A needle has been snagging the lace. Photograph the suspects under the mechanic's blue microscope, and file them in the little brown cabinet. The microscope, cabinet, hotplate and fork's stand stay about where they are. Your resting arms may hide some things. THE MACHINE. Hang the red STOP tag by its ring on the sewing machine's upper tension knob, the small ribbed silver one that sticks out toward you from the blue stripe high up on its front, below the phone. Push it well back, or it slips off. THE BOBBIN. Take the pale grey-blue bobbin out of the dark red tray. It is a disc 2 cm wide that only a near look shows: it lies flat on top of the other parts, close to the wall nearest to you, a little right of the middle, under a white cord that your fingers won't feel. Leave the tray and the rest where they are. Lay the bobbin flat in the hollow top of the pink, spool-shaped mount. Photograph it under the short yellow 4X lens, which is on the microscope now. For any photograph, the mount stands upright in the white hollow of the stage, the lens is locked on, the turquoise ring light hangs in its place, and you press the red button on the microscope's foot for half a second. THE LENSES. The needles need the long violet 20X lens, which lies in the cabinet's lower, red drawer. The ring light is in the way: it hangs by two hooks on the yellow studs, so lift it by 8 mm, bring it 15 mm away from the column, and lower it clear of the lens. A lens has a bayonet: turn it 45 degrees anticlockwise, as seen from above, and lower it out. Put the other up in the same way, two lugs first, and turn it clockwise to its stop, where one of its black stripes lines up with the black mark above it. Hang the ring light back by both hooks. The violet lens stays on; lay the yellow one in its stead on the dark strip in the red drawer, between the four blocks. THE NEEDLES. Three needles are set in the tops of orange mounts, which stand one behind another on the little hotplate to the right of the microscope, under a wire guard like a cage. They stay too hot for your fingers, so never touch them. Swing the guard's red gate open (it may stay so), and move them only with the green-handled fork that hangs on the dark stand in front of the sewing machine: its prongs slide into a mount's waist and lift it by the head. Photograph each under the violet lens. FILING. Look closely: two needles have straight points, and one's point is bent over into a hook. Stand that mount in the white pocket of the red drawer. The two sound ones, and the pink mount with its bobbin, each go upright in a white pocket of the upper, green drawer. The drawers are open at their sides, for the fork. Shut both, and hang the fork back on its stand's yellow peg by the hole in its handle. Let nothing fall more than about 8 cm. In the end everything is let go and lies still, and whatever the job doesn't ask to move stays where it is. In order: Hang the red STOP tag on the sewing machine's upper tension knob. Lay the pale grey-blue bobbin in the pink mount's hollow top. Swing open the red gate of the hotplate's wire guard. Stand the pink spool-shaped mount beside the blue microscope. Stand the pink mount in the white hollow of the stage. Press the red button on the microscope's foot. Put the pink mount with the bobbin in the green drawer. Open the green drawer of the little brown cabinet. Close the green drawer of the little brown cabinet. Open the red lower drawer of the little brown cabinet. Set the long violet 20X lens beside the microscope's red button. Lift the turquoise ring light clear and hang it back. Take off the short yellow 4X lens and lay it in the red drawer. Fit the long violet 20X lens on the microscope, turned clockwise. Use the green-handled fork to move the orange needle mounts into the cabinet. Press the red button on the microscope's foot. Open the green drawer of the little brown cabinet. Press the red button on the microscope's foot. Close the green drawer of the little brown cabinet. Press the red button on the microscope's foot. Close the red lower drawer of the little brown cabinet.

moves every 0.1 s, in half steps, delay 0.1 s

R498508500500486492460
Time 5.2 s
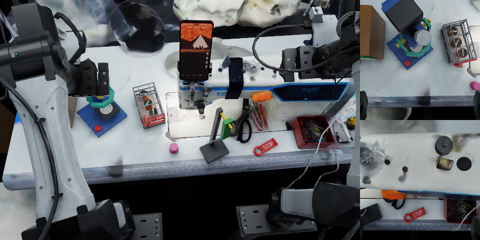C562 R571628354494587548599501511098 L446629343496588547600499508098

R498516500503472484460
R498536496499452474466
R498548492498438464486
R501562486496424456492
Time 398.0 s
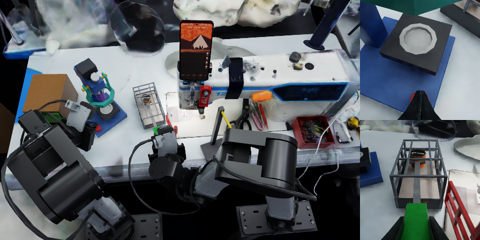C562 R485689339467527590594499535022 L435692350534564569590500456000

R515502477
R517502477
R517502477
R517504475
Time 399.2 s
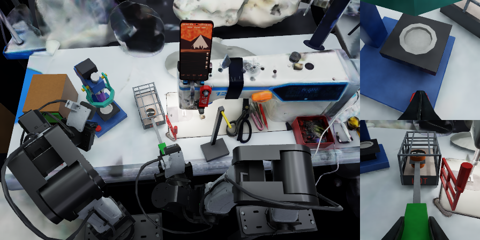C562 R490689326466527590594500535022 L435692350534564569590500456000

R523506477500504496490
R523506477500506496490
R523508479502506494490
R519504479502506496490
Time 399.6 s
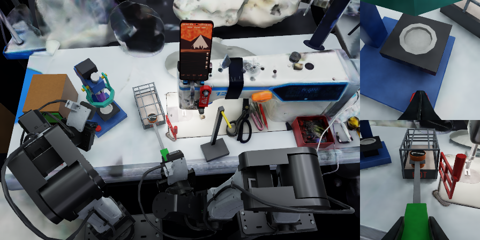C562 R492689321466527590594500535022 L435692350534564569590500456000

R517502479502506496490
R517498477502504496490
R515496475502504494490
R507486472502498494490
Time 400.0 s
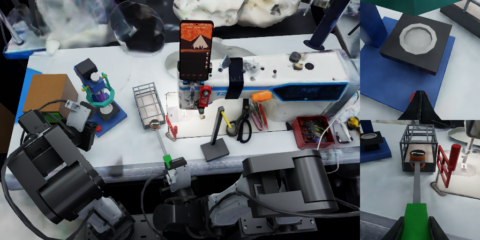C562 R494689317466528590593499536022 L435692350534564569590500456000

R497478472502494492490
R483462477500486496490
R467448482500480502490
R438444499502468506490
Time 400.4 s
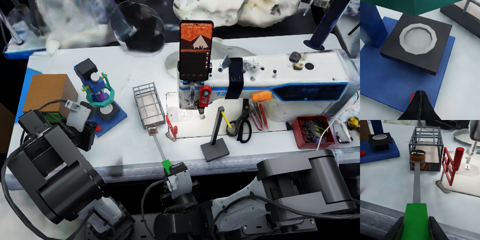C562 R493685312461528588592500540021 L435692350534564569590500456000

R415448514506456508490
R412468534508456502490
R414478544508456498490
R420494540508460494490
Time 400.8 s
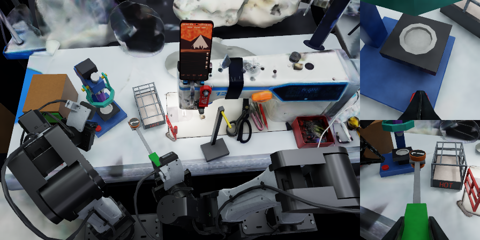C562 R484678316448526581585504553021 L435692350534564569590500456000

R428502537506462492490
R430504539504470494490
R434500545502478498490
R440500547502486502490
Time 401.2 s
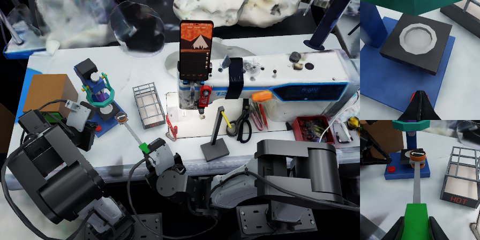C562 R477680324440528575578500562022 L435692350534564569590500456000

R446500549502492502490
R456500534502494502490
R465496522502494502490
R475496511502492504490
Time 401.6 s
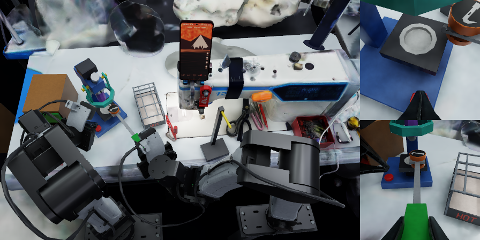C562 R472681331440528574578499563022 L435692350534564569590500456000

R480498507502494502490
R484500507
R484500505
R484498505
